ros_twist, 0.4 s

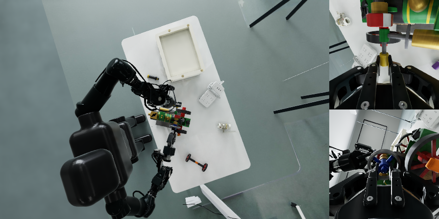R 367 -5 197, 52 86 1, 23 -13 -96, 24. L 433 131 208, 43 -25 -87, -75 44 -50, 17. Camera 334 84 1414, 1 4 -100, 95 -32 0

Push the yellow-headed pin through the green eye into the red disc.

right_twist: {linear: {x: 0.000, y: 0.000, z: 0.000}, angular: {x: 0.00, y: 0.00, z: 0.00}}
right_gripper: {position: 0.020}
left_twist: {linear: {x: -0.006, y: -0.010, z: 0.000}, angular: {x: 0.00, y: 0.00, z: 0.01}}
left_gripper: {position: 0.000}
